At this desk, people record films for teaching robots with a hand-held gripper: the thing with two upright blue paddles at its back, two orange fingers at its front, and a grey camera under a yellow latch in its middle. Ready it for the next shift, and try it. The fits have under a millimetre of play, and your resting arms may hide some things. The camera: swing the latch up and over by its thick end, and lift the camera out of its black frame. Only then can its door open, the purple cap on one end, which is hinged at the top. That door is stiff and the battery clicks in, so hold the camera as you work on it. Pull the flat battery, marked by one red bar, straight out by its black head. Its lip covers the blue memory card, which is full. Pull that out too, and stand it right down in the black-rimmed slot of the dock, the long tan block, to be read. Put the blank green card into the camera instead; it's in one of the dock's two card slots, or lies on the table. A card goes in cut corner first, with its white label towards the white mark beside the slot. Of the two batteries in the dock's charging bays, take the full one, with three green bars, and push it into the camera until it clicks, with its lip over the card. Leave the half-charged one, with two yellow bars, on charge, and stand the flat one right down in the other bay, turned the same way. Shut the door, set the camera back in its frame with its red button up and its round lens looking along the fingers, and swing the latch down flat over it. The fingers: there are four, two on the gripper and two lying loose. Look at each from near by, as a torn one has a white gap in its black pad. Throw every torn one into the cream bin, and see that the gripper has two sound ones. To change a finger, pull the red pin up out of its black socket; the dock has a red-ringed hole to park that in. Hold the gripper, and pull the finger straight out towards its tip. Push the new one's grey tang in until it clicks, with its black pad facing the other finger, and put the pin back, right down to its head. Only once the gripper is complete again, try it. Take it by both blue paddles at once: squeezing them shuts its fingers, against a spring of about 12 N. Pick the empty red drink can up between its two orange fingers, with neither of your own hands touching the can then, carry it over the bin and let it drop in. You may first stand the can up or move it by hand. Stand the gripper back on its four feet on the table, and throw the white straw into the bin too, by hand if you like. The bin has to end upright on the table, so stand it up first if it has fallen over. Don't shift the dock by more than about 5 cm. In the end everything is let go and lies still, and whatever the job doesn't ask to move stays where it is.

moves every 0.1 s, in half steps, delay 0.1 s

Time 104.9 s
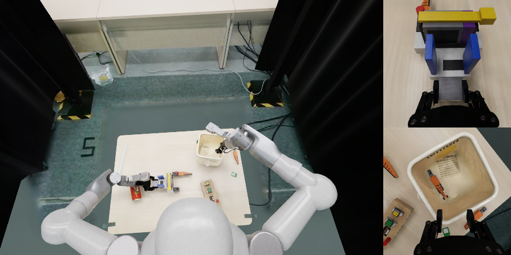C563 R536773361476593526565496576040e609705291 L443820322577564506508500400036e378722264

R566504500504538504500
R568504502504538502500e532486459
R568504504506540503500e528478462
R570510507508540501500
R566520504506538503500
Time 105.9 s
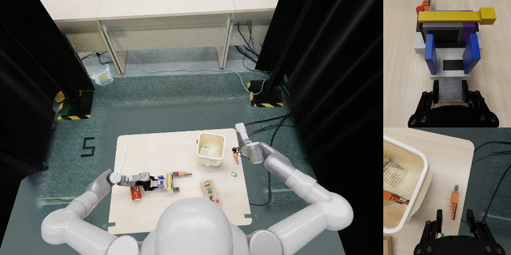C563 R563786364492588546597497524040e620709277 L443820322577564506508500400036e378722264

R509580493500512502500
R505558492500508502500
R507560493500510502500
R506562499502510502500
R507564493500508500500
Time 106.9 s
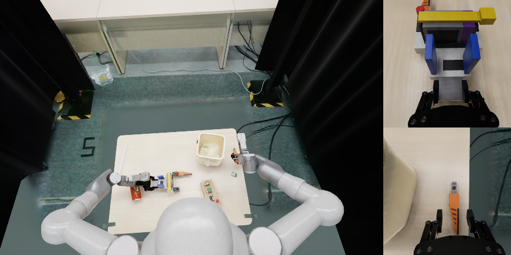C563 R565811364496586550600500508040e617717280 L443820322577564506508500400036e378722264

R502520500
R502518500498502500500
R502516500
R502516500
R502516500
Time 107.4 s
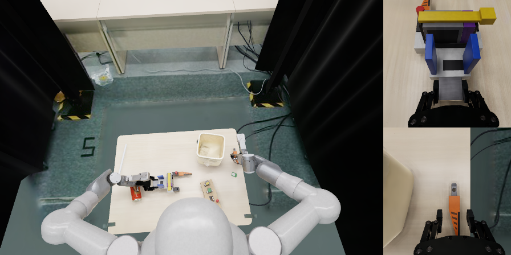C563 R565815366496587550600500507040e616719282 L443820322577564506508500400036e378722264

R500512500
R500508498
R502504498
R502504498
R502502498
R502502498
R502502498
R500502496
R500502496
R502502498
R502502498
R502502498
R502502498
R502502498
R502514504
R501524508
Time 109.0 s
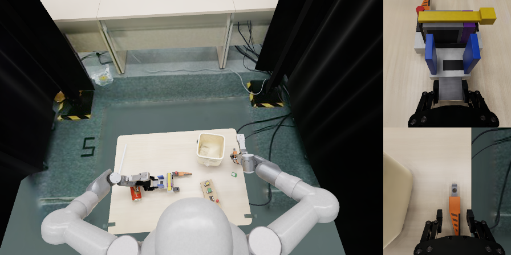C563 R565817366496587550600500507040e615720283 L443820322577564506508500400036e378722264

R499524508
R499518506
R499514506
R499514506
R499512506
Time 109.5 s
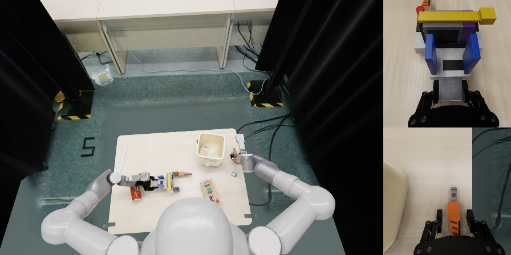C563 R566821368497587550600500507040e613721285 L443820322577564506508500400036e378722264

R499512506
R497512506
R498510504
R498506502
hold
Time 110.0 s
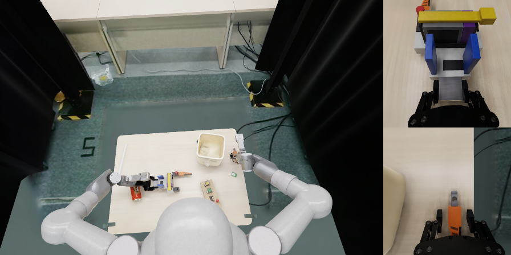C563 R566824370497587550600500507040e612723286 L443820322577564506508500400036e378722264

hold
hold
R500502500502500500460
R500500500502500500460
R500500498500500500473
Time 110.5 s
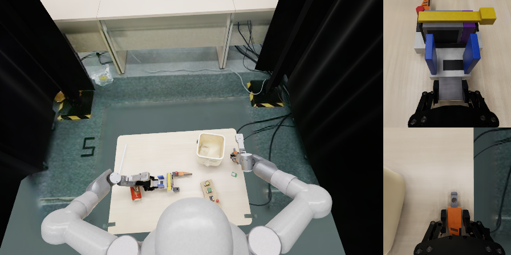C563 R566824370497586550600500507023e612723286 L443820322577564506508500400036e378722264

R500500496498500500481
R500500498498500500481
R500500498500500500481
R499474492500498500490
R499448488498496500490
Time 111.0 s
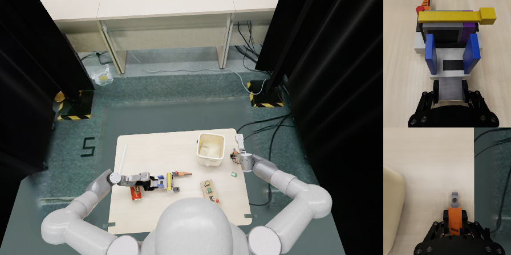C563 R565824369496587550600500508019e612722286 L443820322577564506508500400036e378722264

R499444470498488500490
R496452453498480498490
R498462440494476497490
R496466437494476497490
R496470437496476498490
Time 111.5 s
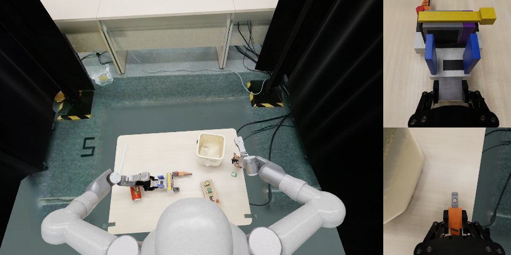C563 R564813358491589545597498524019e619716278 L443820322577564506508500400036e378722264

R496472437496476498490
R490472439494474497490
R482472438494472497490
R483476450496478498490
R470478457498476500490
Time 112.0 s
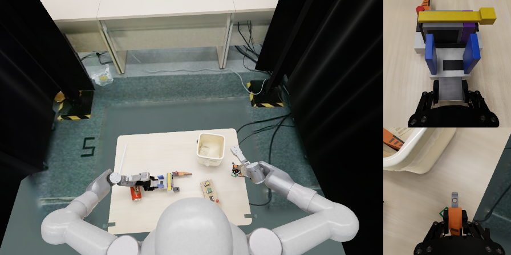C563 R561807341483591537589498546019e624712269 L443820322577564506508500400036e378722264

R452476459498470500490
R457480468498476500490
R450484477498478500490
R438486480498474500490
R431484482498474502490
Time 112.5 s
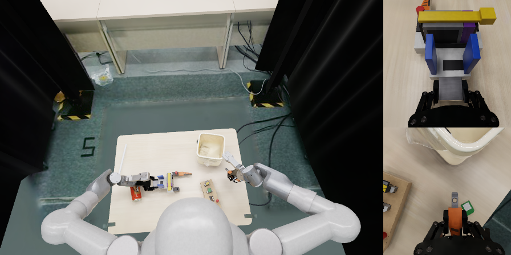C563 R550804332476592530576499565019e624711269 L443820322577564506508500400036e378722264

R431482483500474502490
R429482483500472502490
R429484483500472502490
R431486485500474502490
R427486483500472502490
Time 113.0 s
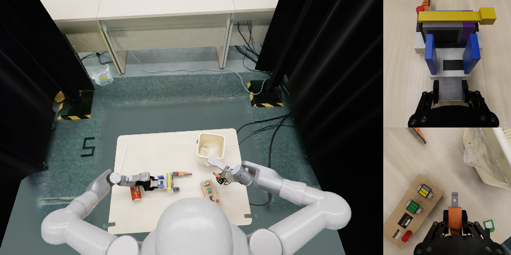C563 R533801327468592521559501581019e619711279 L443820322577564506508500400036e378722264

R431488483500474502490
R431492485502474502490
R431498485502472502490
R431498483502474504490
R431502483502474504490
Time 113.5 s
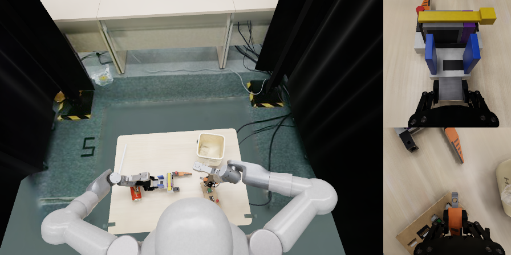C563 R515800322462592513537502593019e610712290 L443820322577564506508500400036e378722264

R431508482502474504490
R433508482501474506490
R436518480499472506490
R438528480501470506490
R451526483502476504490
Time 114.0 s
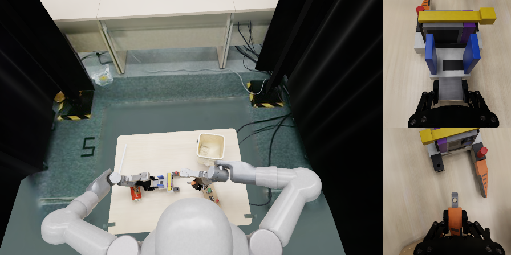C563 R498802318455589504513502599019e599713300 L443820322577564506508500400036e378722264

R471538487500480504490
R482546494502482504490
R491548493500486502490
R491538493500488504490
R492526495500492502490
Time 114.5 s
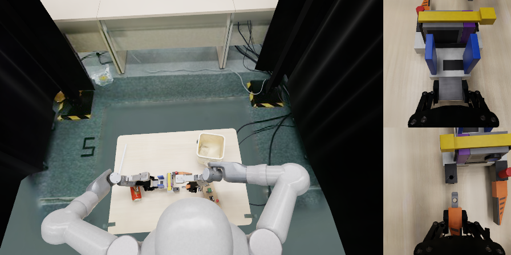C563 R491812315452588497496501600019e592716304 L443820322577564506508500400036e378722264

R496522498
R496520498500498500490
R498518498
R498514498
R498512500500498502490
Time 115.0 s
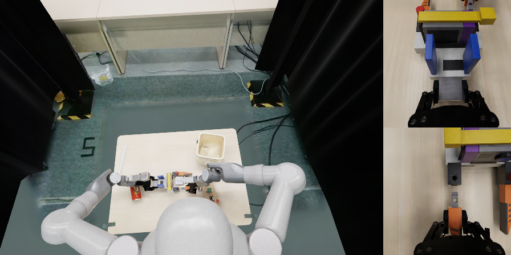C563 R490817315452587495493501600019e589719305 L443820322577564506508500400036e378722264

R498514500
R498514500
R498510500
R498506500
hold
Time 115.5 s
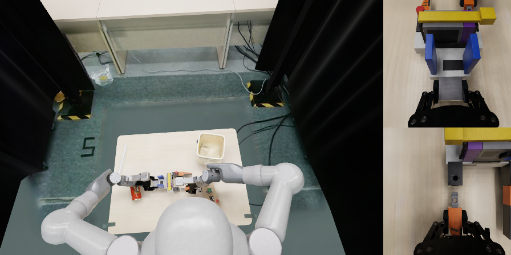C563 R490820315451587495492502600020e588720305 L443820322577564506508500400036e378722264

hold
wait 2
R494500499
R490500499502498500490
R492500499
R494500499
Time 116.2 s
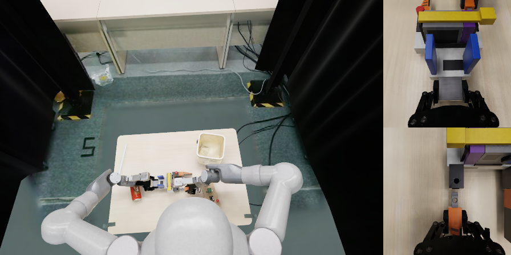C563 R488820314451587495491501600020e587721306 L443820322577564506508500400036e378722264

R494500501
R494498499
R492498501
R490498501
R486498501
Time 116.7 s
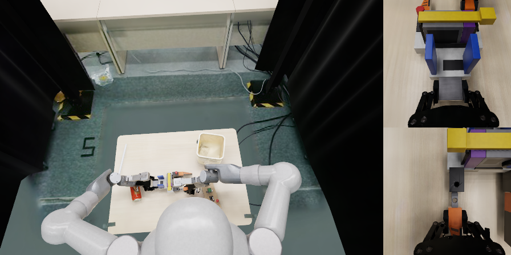C563 R487821314451587495491501600020e586721306 L443820322577564506508500400036e378722264

R488498501
R490498499
R492496499
R492496499
R492496499
R492496499
R492496499
R492496499
R492496499
R492496499
R492496499
R492496499
R492496499
R492496499
R498496500
R504496500
R506496501
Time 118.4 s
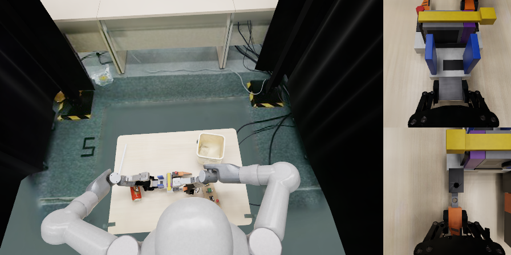C563 R487821314451587495491501600020e586721306 L443820322577564506508500400036e378722264

R510498499
R512498501
R512498503
R506498503
R498498502
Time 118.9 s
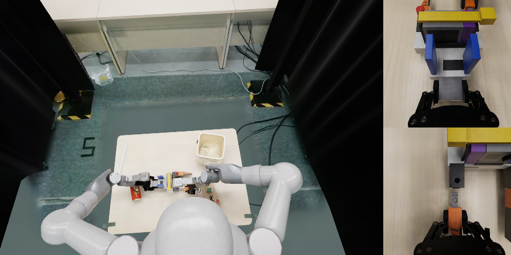C563 R489821314451587495491501600020e587721306 L443820322577564506508500400036e378722264

R496498502
R498498500
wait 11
R498498502
R496498504498500500490
R496498502
